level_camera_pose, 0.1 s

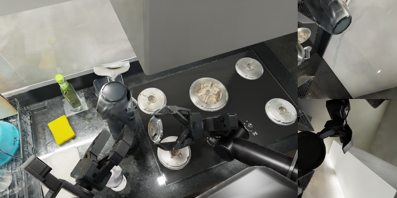R 16 572 214, -88 -42 -23, -9 -31 95, 78. L -72 518 202, 43 12 90, 63 -75 -20, 101. Camera 861, 0 88 48, 100 0 0
R504643303412458477491469595078 L482629301543512590563425480101

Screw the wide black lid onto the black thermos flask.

R501641302415452478492470595038 L484629300542511590560423481101
